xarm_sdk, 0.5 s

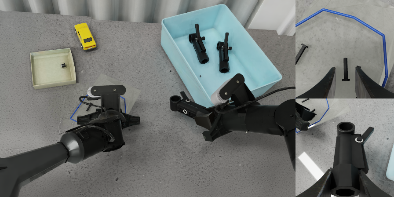R 300 -211 128, 39 52 -76, 68 -72 -15, 30. L 351 21 16, 58 3 -82, 4 -100 0, 21. Camera 0 -3 714, 50 -10 -86, -2 -99 11
right.set_servo_cartesian([299.6, -210.7, 127.6, -169.1, -39.4, 36.4])
right.set_gripper_position(255)
left.set_servo_cartesian([350.6, 21.3, 15.6, -179.7, -35.2, 2.3])
left.set_gripper_position(180)

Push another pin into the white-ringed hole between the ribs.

right.set_servo_cartesian([299.6, -210.6, 127.6, -169.1, -39.5, 36.4])
right.set_gripper_position(0)
left.set_servo_cartesian([351.3, 21.4, 15.5, -180.0, -35.4, 2.9])
left.set_gripper_position(0)
